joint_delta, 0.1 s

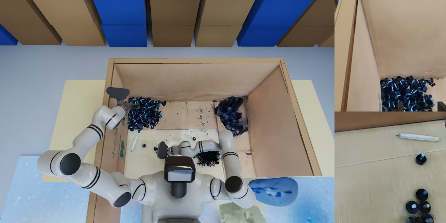R joints 58 109 -159 -91 -135 -50 196, 210 69 30, 6 40 -91, 99 -14 0, 5. L joints -131 -26 37 -109 56 -29 -35, 431 235 378, 56 -7 -82, -12 -99 0, 62. Camera 40 57 1237, 37 -2 -93, -1 -100 2

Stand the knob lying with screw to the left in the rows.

R500502500502499500500495 L500500500500500500500496
